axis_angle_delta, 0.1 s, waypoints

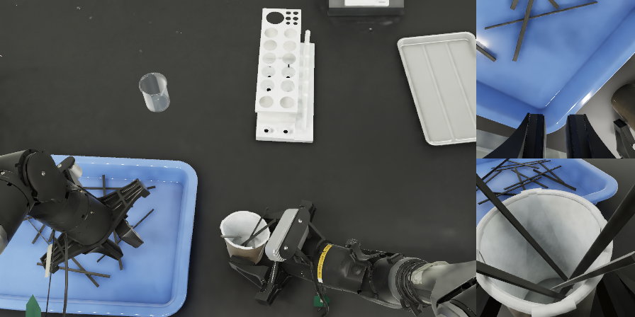R 311 22 44, 37 83 -41, 91 -41 -2, 54. L 280 195 110, 2 -31 -95, 59 -76 26, 12. Camera 5 -3 862, 48 5 -87, 4 -100 -4

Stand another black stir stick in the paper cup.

right position: 0.0 0.0 0.0; rotation: 0.38 0.01 0.93 0.2; gripper: 5.4
left position: 1.6 1.7 -1.3; rotation: 0.75 -0.38 -0.54 10.3; gripper: 1.2
